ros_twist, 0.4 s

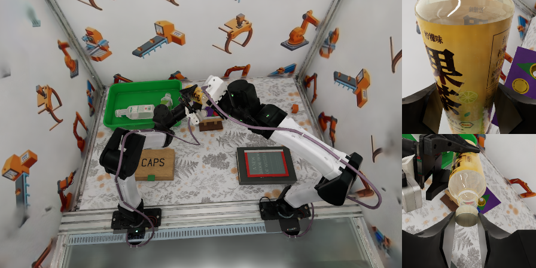R 321 -44 328, 77 50 -40, 64 -66 40, 29. L 439 19 252, 49 -83 26, -31 -44 -84, 62. Camera -193 27 950, 52 -1 -85, -5 -100 -2

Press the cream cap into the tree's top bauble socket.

right_twist: {linear: {x: -0.034, y: -0.015, z: 0.026}, angular: {x: 0.02, y: 0.00, z: 0.01}}
right_gripper: {position: 0.025}
left_twist: {linear: {x: 0.001, y: 0.002, z: 0.000}, angular: {x: 0.00, y: 0.00, z: 0.00}}
left_gripper: {position: 0.059}
